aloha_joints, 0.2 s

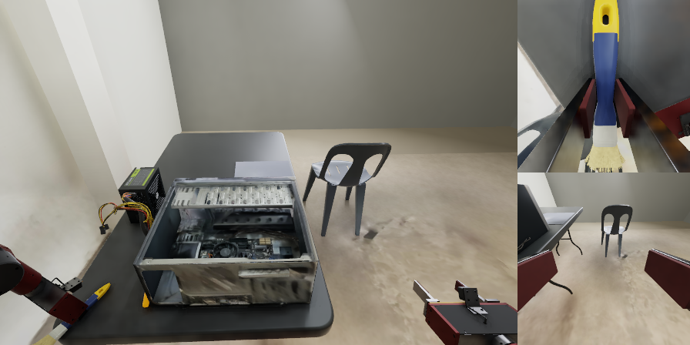R joints 80 -71 -72 -135 26 58 1, 427 -415 110, 94 1 -35, 1 -100 -1, 92. L joints -101 -72 102 -135 -28 126 -7, 424 462 16, 19 -9 -98, -42 -91 0, 20. Torso joints 463. Base. Camera 87 1 643, 85 0 -53, 0 -100 0
[-1.761, -1.260, 1.786, -2.357, -0.492, 2.208, -0.116, 0.21, 1.388, -1.243, -1.257, -2.359, 0.450, 1.013, 0.022, 1.00, 0.463, 0.000, 0.000, 0.000]

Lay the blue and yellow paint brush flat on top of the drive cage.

[-1.806, -1.251, 1.787, -2.355, -0.548, 2.210, -0.152, 0.00, 1.388, -1.243, -1.258, -2.359, 0.450, 1.013, 0.022, 1.00, 0.463, 0.000, 0.000, 0.000]
